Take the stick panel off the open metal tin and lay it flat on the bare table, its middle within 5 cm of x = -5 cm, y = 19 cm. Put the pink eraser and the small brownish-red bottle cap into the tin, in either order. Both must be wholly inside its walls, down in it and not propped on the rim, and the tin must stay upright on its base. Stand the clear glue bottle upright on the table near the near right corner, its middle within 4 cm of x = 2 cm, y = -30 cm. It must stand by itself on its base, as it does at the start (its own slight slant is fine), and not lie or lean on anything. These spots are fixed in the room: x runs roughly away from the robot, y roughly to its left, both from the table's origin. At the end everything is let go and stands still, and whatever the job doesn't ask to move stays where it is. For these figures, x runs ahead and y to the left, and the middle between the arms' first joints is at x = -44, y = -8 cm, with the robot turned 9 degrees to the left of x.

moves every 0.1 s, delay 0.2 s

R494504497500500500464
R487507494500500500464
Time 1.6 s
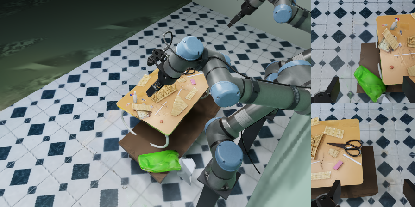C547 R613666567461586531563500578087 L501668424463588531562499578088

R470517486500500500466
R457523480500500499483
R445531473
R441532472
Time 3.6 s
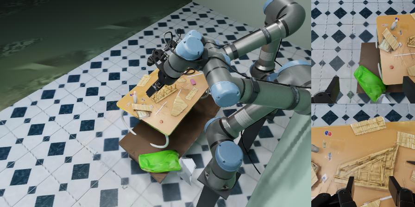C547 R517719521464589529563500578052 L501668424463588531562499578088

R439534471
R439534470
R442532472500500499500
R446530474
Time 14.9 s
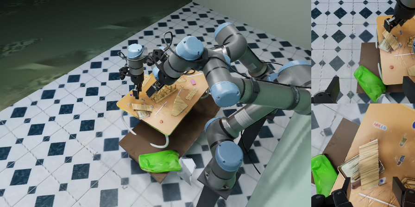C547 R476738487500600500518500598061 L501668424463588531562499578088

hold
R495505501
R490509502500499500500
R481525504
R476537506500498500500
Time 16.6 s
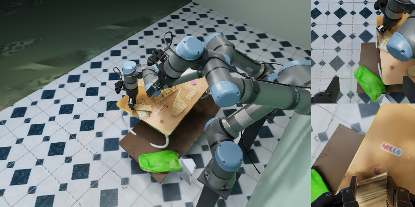C547 R467765489500600500514500599045 L501668424463588531562499578088

R500501500
hold
hold
hold
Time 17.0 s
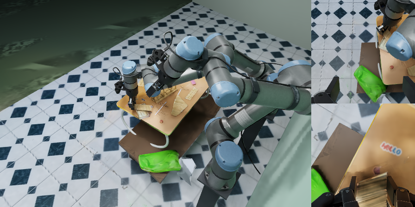C547 R467765489500600500514500599045 L501668424463588531562499578088

R500494500
R500487500
R513477488500497500490
R526470476500493501490
R542474461500481501490
R548483455500472501490
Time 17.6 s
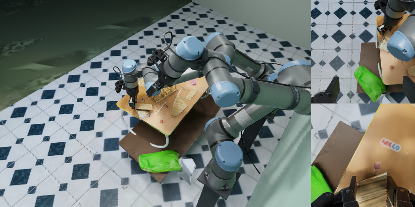C547 R469761487501600500512500599045 L501668424463588531562499578088

R552491451500466501490
R552493451500466501490
R552497452500465501490
R552499452500465501490
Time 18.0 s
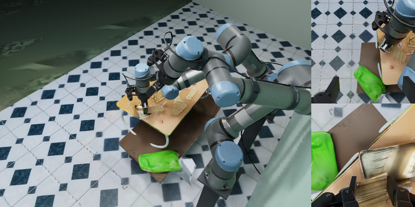C547 R488757471501600500477500597045 L501668424463588531562499578088

R548509455500471501490
R544517459500478501490
R526524475500489500490
R512524488499495500490
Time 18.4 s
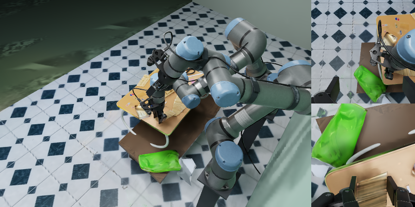C547 R507759454500600500441500580045 L501668424463588531562499578088

R500519498
R501515499
R500506499500500500514
R500503499500500500512
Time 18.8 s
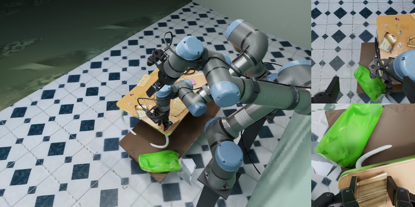C547 R512768450501600500435501576045 L501668424463588531562499578088

R499500500500500501512
R499499500500500501506
R500499500
R500498499
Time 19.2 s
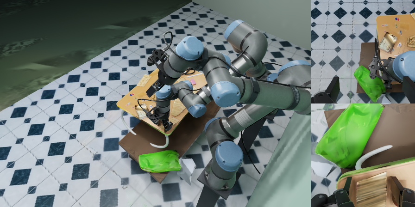C547 R512769450500600500435500576057 L501668424463588531562499578088

R499498499
R499498499
hold
hold
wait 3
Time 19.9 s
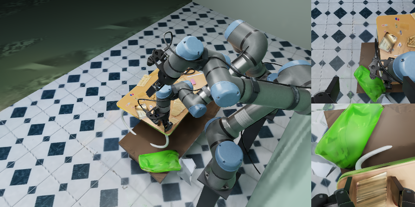C547 R512769449500600500435500576056 L501668424463588531562499578088

R500492500
R500484500
R507471512500502499484
R514465525500504499484
R526471546500513500485
R532484557500521500500
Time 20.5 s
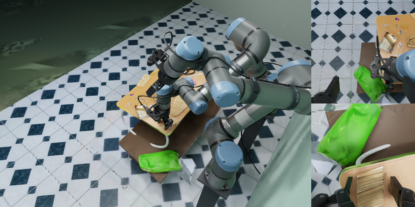C547 R513762452500600500436500577048 L501668424463588531562499578088

R536495565500532500500
R536498565500536499500
R537500565500540500500
R536501565500539500500
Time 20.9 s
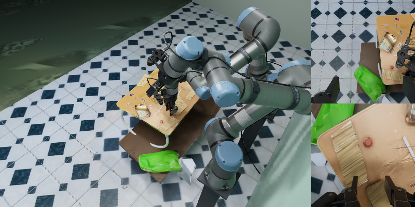C547 R524755472500600500461500592040 L501668424463588531562499578088

R536501564500540500500
R536501564500539499500
R537501564500540499500
R537501565500540500500
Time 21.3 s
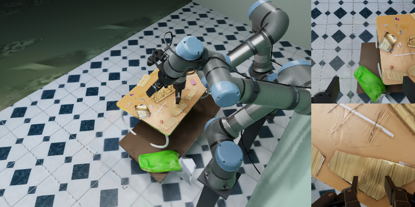C547 R537755496500600500511500599040 L501668424463588531562499578088

R537501565500540500500
R536501564500539500500
R536501564500539499500
R537501564500540499500
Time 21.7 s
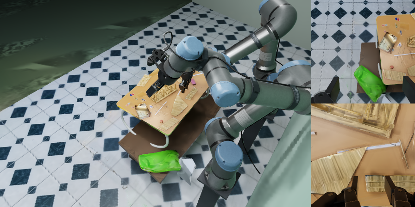C547 R550755519500600500558500581040 L501668424463588531562499578088

R535501561500538500500
R533502556500535500500
R524501541500525500500
R517501527500517499500
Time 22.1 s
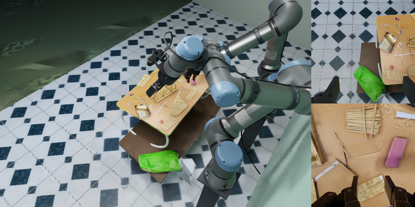C547 R562755542500600500590500543040 L501668424463588531562499578088

R508501511500507499500
R504502505
R502502500
R501501500
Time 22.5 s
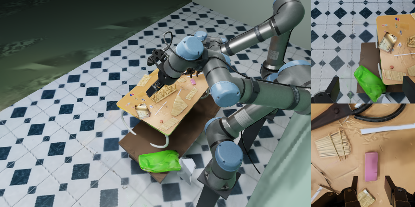C547 R568755552500600500597500525040 L501668424463588531562499578088

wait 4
R501509504
R500516507
R501526507
R501530503500501500500
R501527501
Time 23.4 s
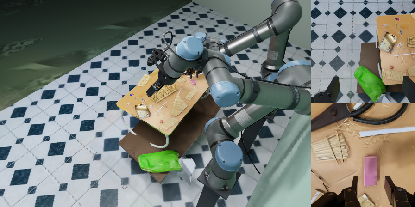C547 R568759553500600500597500525040 L501668424463588531562499578088

R501519500
R501509500500500500460
R501504500500500500460
R501501500500500500461
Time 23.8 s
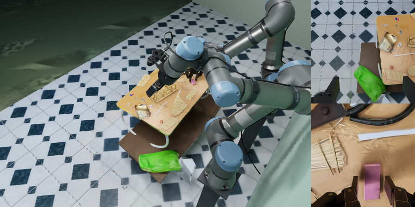C547 R568767554500600500597500524040 L501668424463588531562499578088

R501501500500500500478
R501500500500500500480
R501500500500500500480
R501492500500500500480
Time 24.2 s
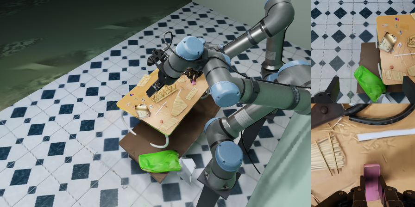C547 R568767554500600500597500524020 L501668424463588531562499578088

R501484500
R495461496
R489445493
R473440480500499500490
R461447471
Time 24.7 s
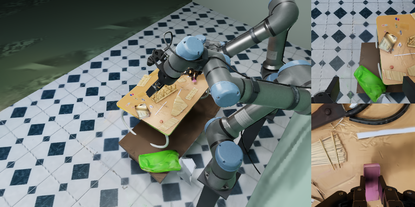C547 R568759553500600500597500524020 L501668424463588531562499578088

R446466459500498500490
R442480455500498501490
R439495452
R439498452500498500490
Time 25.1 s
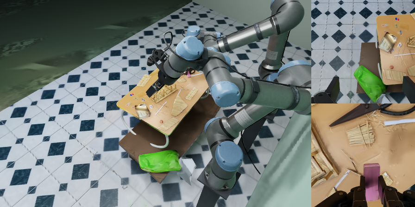C547 R553742542500600500597500525020 L501668424463588531562499578088

R438500452500497500490
R438500451
R439500452500498500490
R439500451500498500490
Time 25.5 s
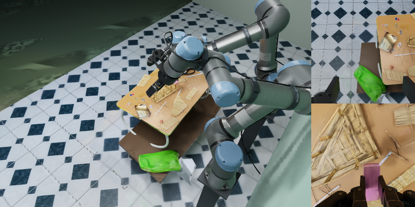C547 R530741524500600500596500528020 L501668424463588531562499578088

R439500452
R439501452500498500490
R439502452500498500490
R439503451500497500490
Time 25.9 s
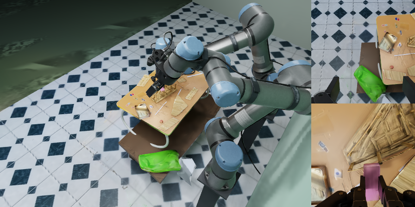C547 R508741507500600500595500531020 L501668424463588531562499578088

R443510455
R448517458500498500490
R467521473
R482520484
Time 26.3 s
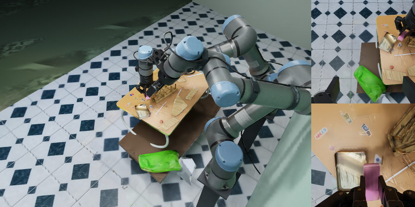C547 R486743490500600500594500533020 L501668424463588531562499578088

R495513496
R497506497
hold
hold
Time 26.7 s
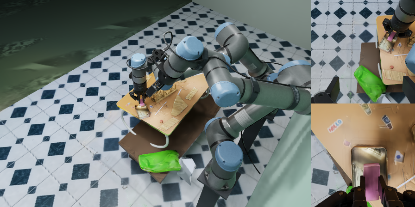C547 R480750484500600500594500534020 L501668424463588531562499578088

R499506501
R499513503
R499527504
R500536504500499500490
R500534502
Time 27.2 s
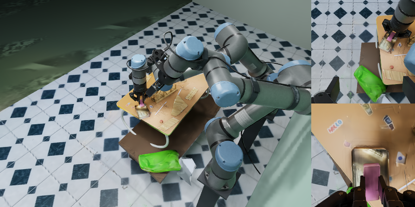C547 R479752485500600500594500534020 L501668424463588531562499578088

R500525501
R500517500
R500515500
R500509500500500500514
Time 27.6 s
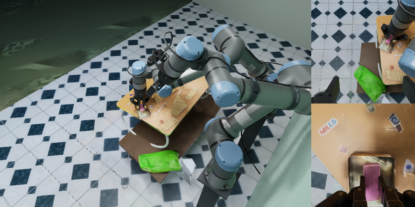C547 R479763485500600500594500535020 L501668424463588531562499578088

R500505500500500500512
R501501500500500500512
R500501500500500500505
hold
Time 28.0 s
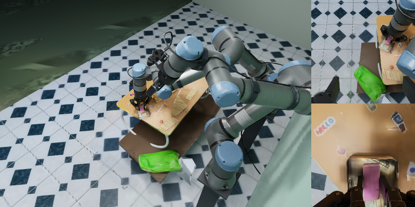C547 R479766485500600500594500535030 L501668424463588531562499578088

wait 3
R500492500
R500484500
R516473489500498500500
R529468477500495500500
R548475462500490500500
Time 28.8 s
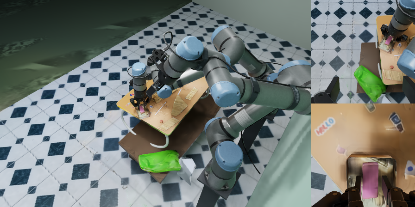C547 R480763485500600500594500535032 L501668424463588531562499578088

R555486456500487500500
R559494455500486501500
R554496458500487501500
R539498470500491500500
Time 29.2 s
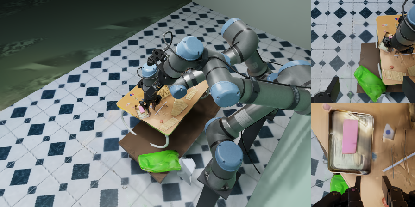C547 R497756472501600500589499546032 L501668424463588531562499578088

R527498479500494500500
R512498491
R505497495
R500498500
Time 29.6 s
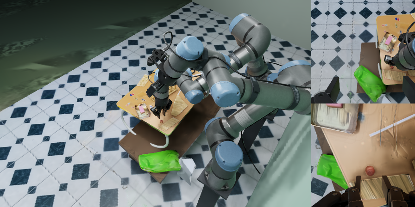C547 R510756462500600501583499556032 L501668424463588531562499578088

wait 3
R498506503500501500500
R496514505500503500500
R497526505500503500500
R500532502
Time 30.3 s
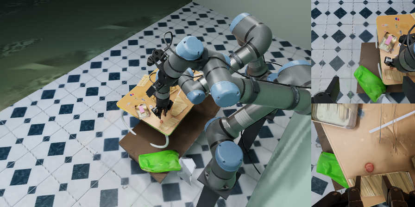C547 R511757462500600500583500556032 L501668424463588531562499578088

R501528501
R500521501
R500510501500501499468
R501505500500501499468
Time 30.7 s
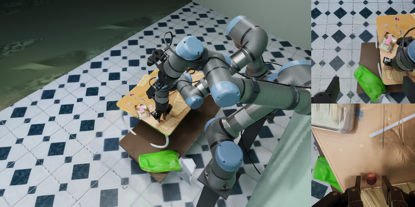C547 R510766462500600500584500554032 L501668424463588531562499578088

R501501500500500500469
R500502500500500500486
R500501500500500500486
R500501500500500499486
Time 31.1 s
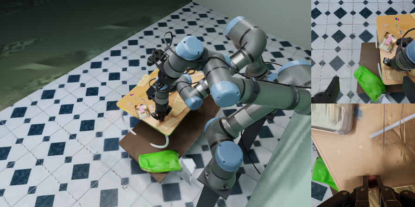C547 R510767463500600500585500553013 L501668424463588531562499578088

R500495500
R500488500
R494471503500502500490
R486456505500505501490
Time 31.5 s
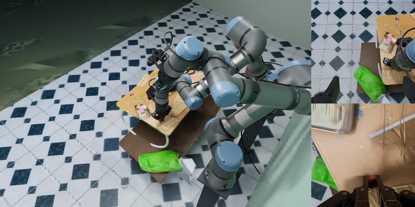C547 R510767463501600500584499554013 L501668424463588531562499578088

R466456514500509501490
R452465521500512501490
R445481525500512500490
R450492523500511500490
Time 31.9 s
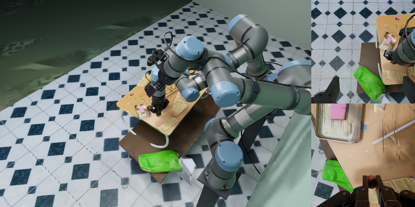C547 R503753466500600500588500547013 L501668424463588531562499578088

R464499517500508500490
R476501512500505500490
R490501505
R495501502
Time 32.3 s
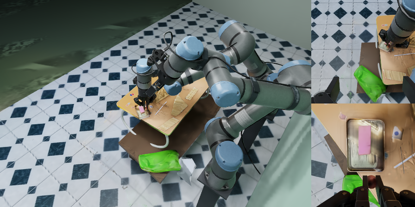C547 R486749473500600500593500536013 L501668424463588531562499578088

hold
hold
R500507502
R500514503
R500528503
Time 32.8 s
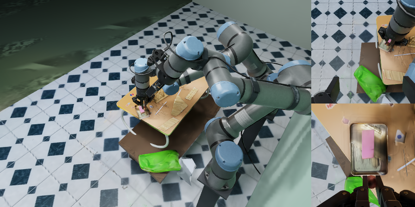C547 R484750474500600500594500535013 L501668424463588531562499578088

R500537502
R500534501
R500524501
R501516500
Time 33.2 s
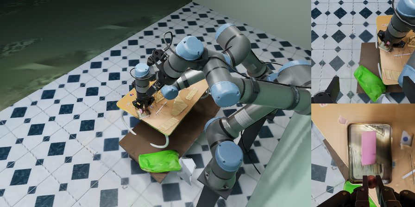C547 R484759475500600500594500535013 L501668424463588531562499578088

R501515500
R501509500500500500514
R500505501500500500513
R500502501500500500513
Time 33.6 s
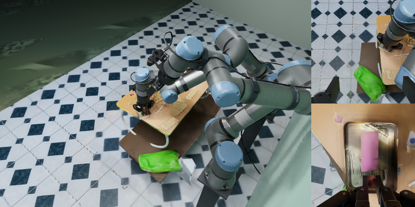C547 R484765475500600500594500535013 L501668424463588531562499578088

R500501500500500500505
hold
hold
R500493500
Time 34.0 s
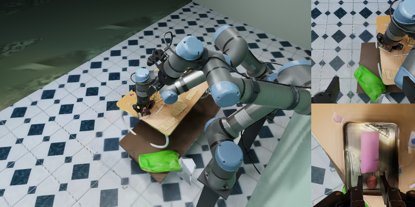C547 R484766475500600500594500535026 L501668424463588531562499578088

R500485500
R500463500500500500523
R499445500500500500523
R499435500500500500522
R499436500500500500508
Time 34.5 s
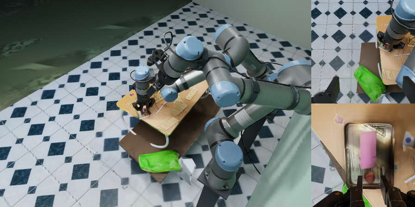C547 R484759475501600500594499535034 L501668424463588531562499578088

R500451500
R500466500
R500484500
R499491500
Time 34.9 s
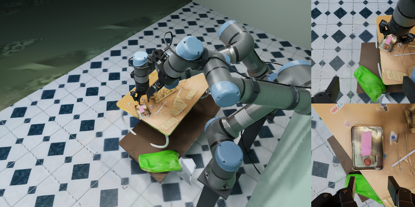C547 R484739475501600501594499535049 L501668424463588531562499578088

R499496500
R499496500
R500497500
R500498500
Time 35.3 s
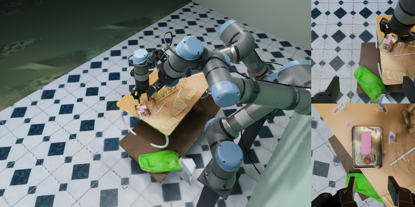C547 R484737475501600500594499535049 L501668424463588531562499578088

hold
hold
hold
hold
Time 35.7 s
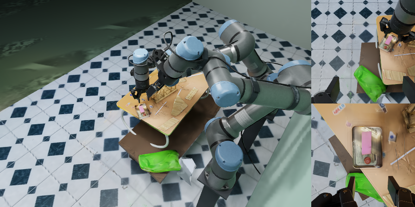C547 R484736475501600500594499535049 L501668424463588531562499578088

hold
hold
hold
hold
